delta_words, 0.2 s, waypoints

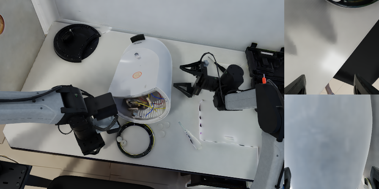R 214 631 413, -98 1 19, -3 97 -22, 93. L -93 669 155, 12 97 -19, 48 -22 -85, 57. Camera 720, 9 88 46, 99 -11 0

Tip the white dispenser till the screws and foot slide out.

R up 3 near 2 tipaway 1 ccw 1 open 1 L left 16 up 26 near 1 tipnear 5 ccw 4 tipright 8 close 1
